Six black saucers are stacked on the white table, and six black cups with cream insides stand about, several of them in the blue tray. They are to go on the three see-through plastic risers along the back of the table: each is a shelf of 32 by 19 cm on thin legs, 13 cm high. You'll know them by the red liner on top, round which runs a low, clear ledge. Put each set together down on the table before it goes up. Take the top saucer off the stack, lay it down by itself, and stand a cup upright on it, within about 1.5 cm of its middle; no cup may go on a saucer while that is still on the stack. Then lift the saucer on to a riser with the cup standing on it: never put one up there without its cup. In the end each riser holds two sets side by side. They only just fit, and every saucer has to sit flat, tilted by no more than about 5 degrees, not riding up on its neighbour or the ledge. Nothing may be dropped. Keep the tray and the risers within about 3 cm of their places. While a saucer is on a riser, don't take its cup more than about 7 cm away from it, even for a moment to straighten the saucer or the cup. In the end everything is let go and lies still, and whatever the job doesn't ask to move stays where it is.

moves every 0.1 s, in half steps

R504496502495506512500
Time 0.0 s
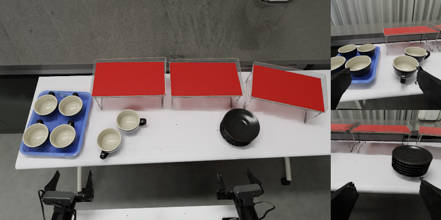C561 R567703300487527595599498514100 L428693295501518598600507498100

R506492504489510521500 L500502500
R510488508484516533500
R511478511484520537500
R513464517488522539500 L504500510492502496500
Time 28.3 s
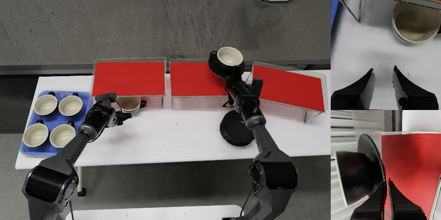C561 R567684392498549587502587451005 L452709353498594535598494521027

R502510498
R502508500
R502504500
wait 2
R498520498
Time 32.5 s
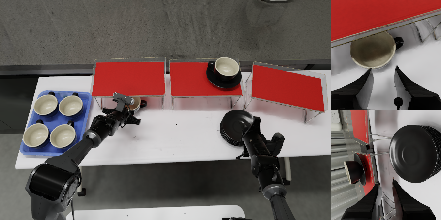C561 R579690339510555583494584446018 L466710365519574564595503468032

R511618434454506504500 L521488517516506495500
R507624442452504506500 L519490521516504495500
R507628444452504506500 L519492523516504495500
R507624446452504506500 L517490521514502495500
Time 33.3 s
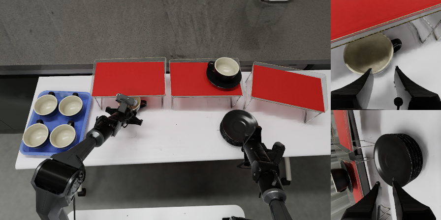C561 R582698333512562577491578439018 L468714367521572566594505465032

R499610472456500506500 L517480523512500495500
R497606474458500506500 L517478523512500493500
R497598476460500506500 L515478521512500493500
R495590474462500506500 L515476519512500493500
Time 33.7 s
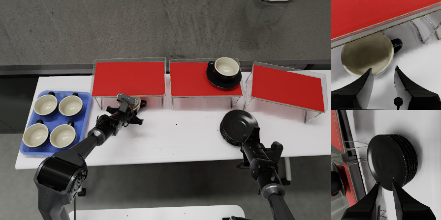C561 R582702334512566574491575435018 L468715368521572566594505465032

R495584472464500504500 L515472517514500493500
R495580470466500504500 L513470517514500493500
R495580470466500504500 L513470517512500493500
R495580470466500504500 L513472515512500493500
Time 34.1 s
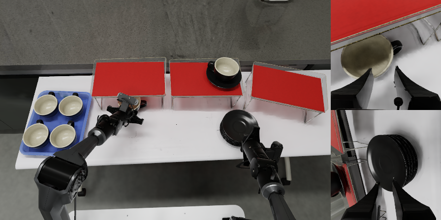C561 R583703334512566574490575434018 L469714369521571567593505465032

R495580470466500504500 L511474513510500493500
R495570470468500504500 L508480508508500494500
R495554472474498503500 L504486504
R495536478484498503500 L502490502
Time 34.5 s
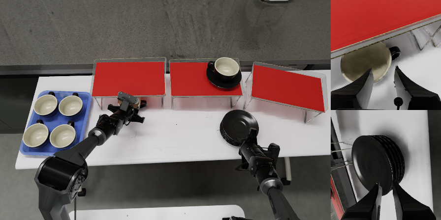C561 R582710332511574566490567426018 L470712371523568569593504465032

R497520486490498502500 L500494500
R498510494 L500494500
R500504496
hold
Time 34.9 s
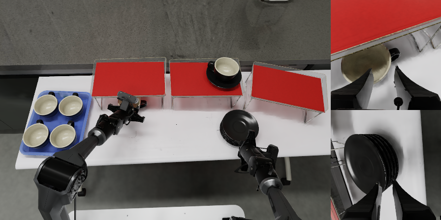C561 R582712330510577564490564424018 L470712371523567570594504465032

hold
hold
hold
R504506508498502500500
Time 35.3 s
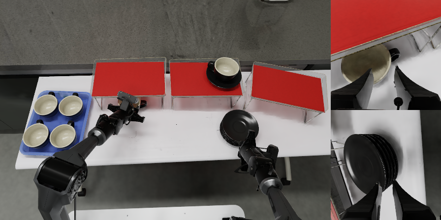C561 R582712330510577563489564424018 L470711371524567570593504465032

R503514516496502502500 L498502498
R505518522494502502500
R505516526494500500500
R505512524
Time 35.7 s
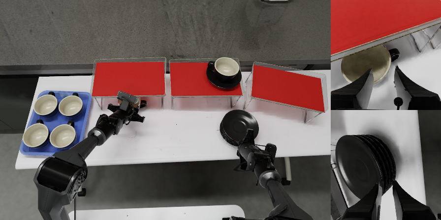C561 R582716332510580559488560421018 L470711371524567570594504465032

R503508522498500500500
R503506520 L506510508
R503504520500498500500 L511518519
R501500516 L515522525
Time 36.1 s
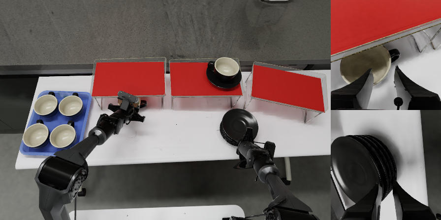C561 R583719334510582557488558419018 L470712372524567570594503465032

R501498512 L519526529
R502498506 L517524527
R500496506 L515520525
R500496504502500500482 L511518523
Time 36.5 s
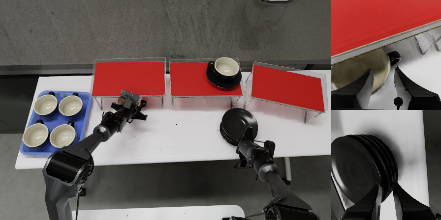C561 R583718335509582557488558419011 L472716375523568570594503465032

R500496504502500500482 L511516523
R500500500500500500495 L509510516
L507504510
R500486500508500498500 L506500506502502502483
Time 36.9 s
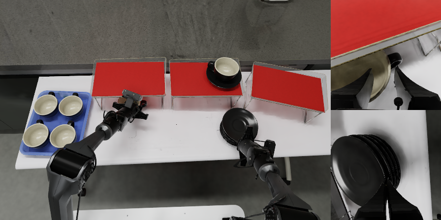C561 R583718335509581558488559420000 L473718377523568570594504465028

R500472500516500497500 L506498506502502500483
R500462500520500497500 L506498506502502500486
R500458500522500497500 L504500506500502500494
R500458504522500495500 L502500504
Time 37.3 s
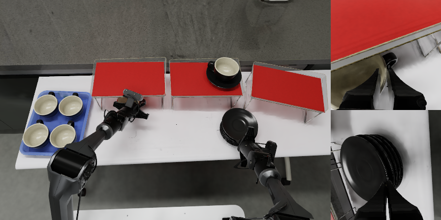C561 R583715335510577563489563423000 L474718378524567570593504465010

R500462504520500497500
R500468504516500497500
R500470504516500497500 L498502500500500500490
R500470506516500497500 L498500500500500500490
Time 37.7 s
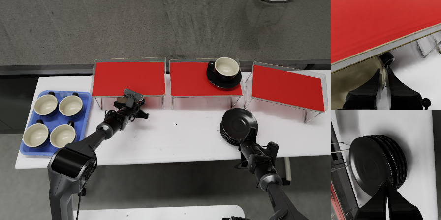C561 R583711334511573568488569428000 L474718378524567570593504464006

R500468506518498495500 L496502500500498500495
R500468506516498495500 L496502500500498500495
R498474506514498497500 L498502498500500500495
R498480506510498496500
